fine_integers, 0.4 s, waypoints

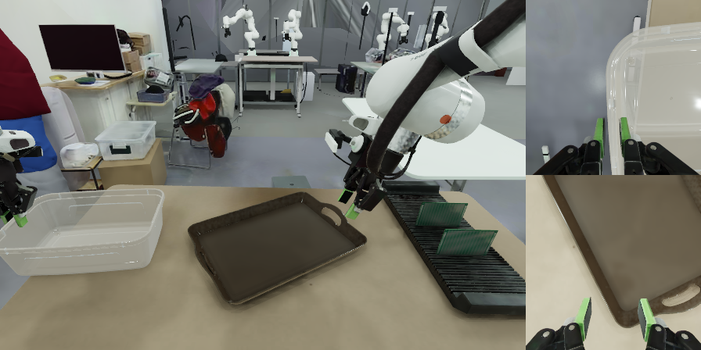R 496 -165 141, -3 37 -93, 100 4 -2, 56. L 483 603 94, 0 0 -100, 11 -99 0, 20. Camera -51 24 515, 88 1 -47, 1 -100 1
49570,-16532,14145,-19621,-20426,-3635,5644,48293,60290,9444,31350,1671,-76,1983

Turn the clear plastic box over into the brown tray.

50681,-5277,13789,-18501,-19596,-4963,6259,48406,60735,13671,30904,-30,809,4654
